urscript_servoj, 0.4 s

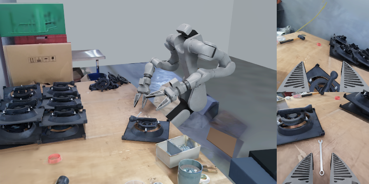R joints -106 -34 -3 -156 4 -67 29, 324 -77 70, 47 48 -74, 72 -69 0, 58. L joints 140 -18 -10 -168 -18 32 -11, 359 266 234, 93 1 -36, 13 -94 31, 119. Camera 967 1688 871, -32 -88 -34, -94 34 0
servoj([-1.8503, -0.5923, -0.0567, -2.7311, 0.0675, -1.1766, 0.5016]) # right
rq_move(133) # right
servoj([2.4466, -0.3106, -0.1803, -2.9273, -0.3103, 0.5523, -0.1838]) # left
rq_move(2) # left

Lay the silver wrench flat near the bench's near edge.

servoj([-1.7290, -0.6471, -0.1267, -2.6822, 0.0857, -1.2249, 0.5398]) # right
rq_move(137) # right
